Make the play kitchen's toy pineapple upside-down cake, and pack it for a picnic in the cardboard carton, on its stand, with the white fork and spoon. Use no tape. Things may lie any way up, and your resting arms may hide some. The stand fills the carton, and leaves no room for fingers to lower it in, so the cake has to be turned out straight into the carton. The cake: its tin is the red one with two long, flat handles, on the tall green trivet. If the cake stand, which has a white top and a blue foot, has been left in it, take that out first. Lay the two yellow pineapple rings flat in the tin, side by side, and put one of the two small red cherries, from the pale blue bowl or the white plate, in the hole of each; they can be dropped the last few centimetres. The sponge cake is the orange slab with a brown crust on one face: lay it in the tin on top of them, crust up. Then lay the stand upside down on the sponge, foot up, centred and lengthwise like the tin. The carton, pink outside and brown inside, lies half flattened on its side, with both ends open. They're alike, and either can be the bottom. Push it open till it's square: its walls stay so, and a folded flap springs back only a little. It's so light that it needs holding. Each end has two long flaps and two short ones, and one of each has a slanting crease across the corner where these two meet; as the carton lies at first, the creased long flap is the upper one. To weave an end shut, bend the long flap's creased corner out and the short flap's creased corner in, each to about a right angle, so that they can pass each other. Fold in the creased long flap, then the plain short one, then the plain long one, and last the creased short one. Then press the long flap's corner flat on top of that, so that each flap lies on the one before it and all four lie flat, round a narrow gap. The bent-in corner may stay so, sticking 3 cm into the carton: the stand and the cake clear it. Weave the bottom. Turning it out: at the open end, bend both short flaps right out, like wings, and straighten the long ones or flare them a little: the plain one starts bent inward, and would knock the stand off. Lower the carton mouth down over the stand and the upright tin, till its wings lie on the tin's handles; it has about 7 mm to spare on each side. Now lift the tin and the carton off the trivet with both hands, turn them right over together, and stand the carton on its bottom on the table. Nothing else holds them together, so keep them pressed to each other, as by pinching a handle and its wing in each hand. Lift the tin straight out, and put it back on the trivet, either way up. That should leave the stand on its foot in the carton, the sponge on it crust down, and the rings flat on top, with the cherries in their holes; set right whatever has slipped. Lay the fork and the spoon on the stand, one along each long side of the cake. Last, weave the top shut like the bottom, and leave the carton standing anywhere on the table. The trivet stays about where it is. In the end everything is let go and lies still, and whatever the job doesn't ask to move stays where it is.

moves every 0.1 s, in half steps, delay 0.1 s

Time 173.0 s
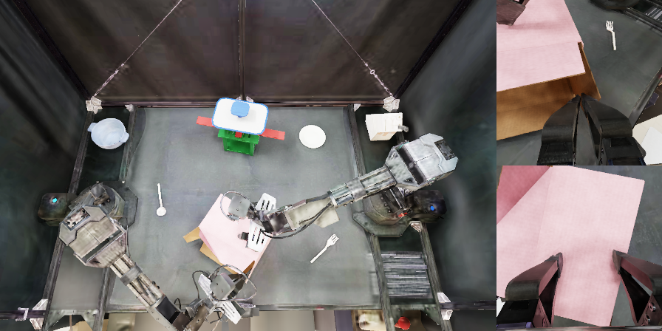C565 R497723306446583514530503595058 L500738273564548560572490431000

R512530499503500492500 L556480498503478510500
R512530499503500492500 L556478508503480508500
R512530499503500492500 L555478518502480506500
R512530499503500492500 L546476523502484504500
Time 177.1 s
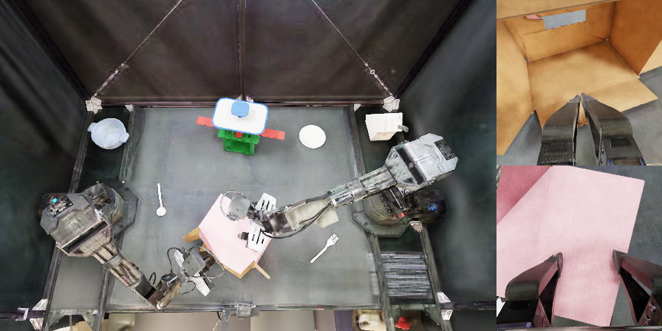C565 R497723306446583514530503595058 L478749292566542562568502426000

R512530499503500492500 L487536479498500504500
R512530499503500492500 L484548473498500506500
R512530499503500492500 L488546471496502506500
R512530499503500492500 L492542475496502506500
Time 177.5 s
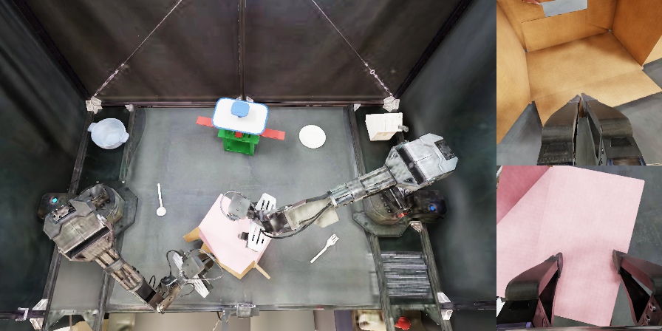C565 R497723306446583514530503595058 L476754291565544562568502427000

R512530499503500492500 L495530484
R512530499503500492500 L495518486
R512530499503498492500 L495510482
R512530499503498492500 L493506479
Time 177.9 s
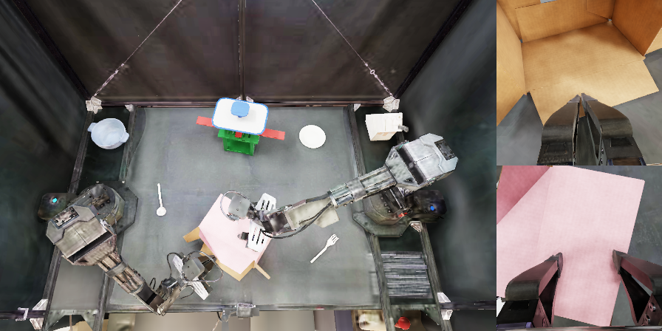C565 R497723306446583514530503595058 L476757290564546562568502427000

R512512499503500492500 L477490460500504502514
R512494499503500492500 L462474445500506502507
R518462497503500492500 L440452445504518502513
R521432493 L425434454506528500508
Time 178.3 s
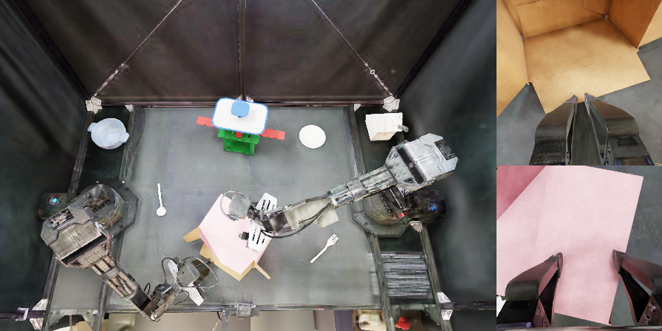C565 R498722306449585514531503595058 L471755285565546560567503426009

R532436472504504498500 L413424486508532501520
R544458449506508498500 L411422510508534501515
R552496418512518499494 L423420538504530498521
R553518402516526501494 L434422557502526496514
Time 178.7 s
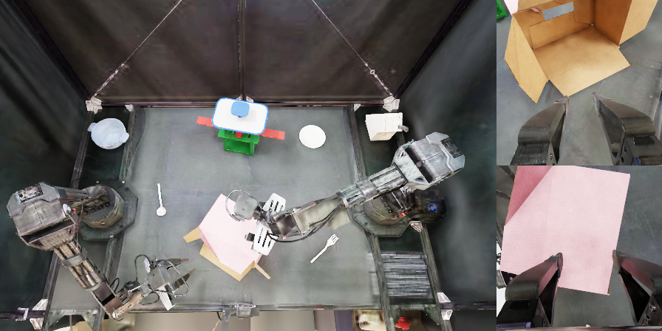C565 R503713301451585518537501593057 L457741283576544549552505415031

R554538394522528506492 L451430573498516496511
R552544395525530512495 L464438582494510496505
R549544399528530522495 L485464567496506496500
R549542399528528530500 L503488546
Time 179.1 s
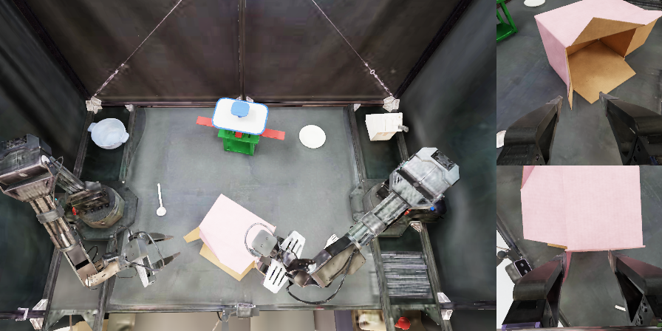C565 R512719283453580536556496583048 L449728295581543540544500410045

R538536421524520530500 L510504523
R528532442520514528500 L509508513
R508522477515508517500 L504510502
R498516498511504509500 L502508500
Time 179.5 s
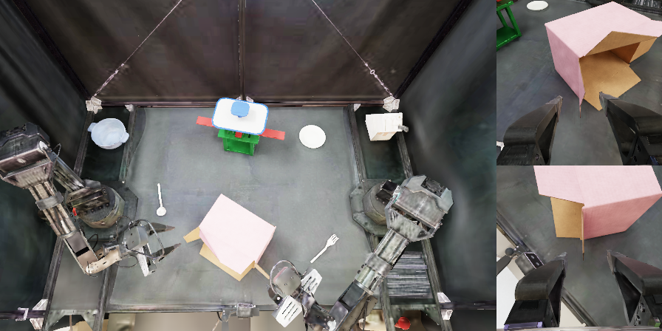C565 R518725269447568551568498574046 L450727300582542539543498410045

R496508506508500503500 L500508500
R498504506506500502500 L500508500
R500502504 L500508498
R500502506506500500500 L500508498
